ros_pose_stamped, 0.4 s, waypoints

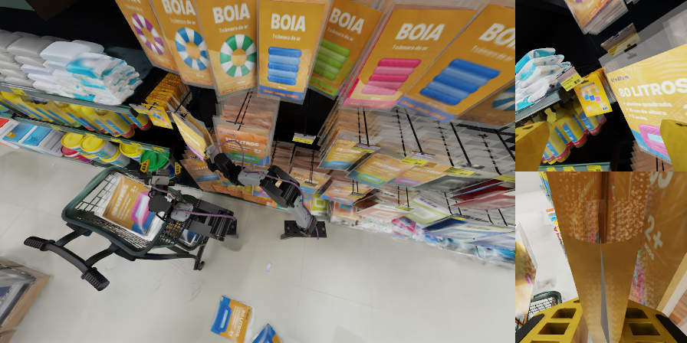R 338 286 998, 60 76 -24, 77 -63 -7, 16. L 209 410 1150, 98 6 21, 15 -87 -47, 92. Camera -90 7 1731, 43 2 -90, 3 -100 -1
right_pose: {position: {x: 0.3376, y: 0.2856, z: 0.9984}, orientation: {x: -0.722, y: -0.317, z: -0.543, w: 0.288}}
right_gripper: {position: 0.0163}
left_pose: {position: {x: 0.2093, y: 0.4097, z: 1.1503}, orientation: {x: -0.615, y: 0.138, z: -0.747, w: 0.213}}
left_gripper: {position: 0.0922}

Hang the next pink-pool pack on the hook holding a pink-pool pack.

right_pose: {position: {x: 0.3606, y: 0.2824, z: 0.9921}, orientation: {x: -0.723, y: -0.331, z: -0.534, w: 0.288}}
right_gripper: {position: 0.0000}
left_gripper: {position: 0.0925}
